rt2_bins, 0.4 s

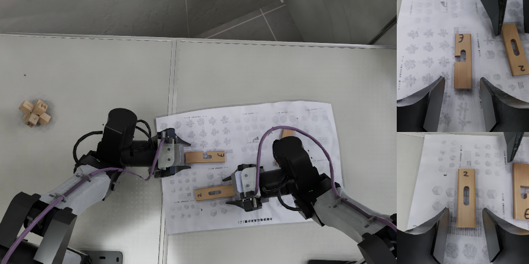R 180 -26 26, -18 91 -38, 98 19 -1, 47. L 257 74 36, 7 -93 -37, -100 -6 -2, 48. Camera 146 42 1028, 17 1 -99, 4 -100 0

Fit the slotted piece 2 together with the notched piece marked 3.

0 128 128 128 128 127 129 116 127 128 127 128 129 128 116
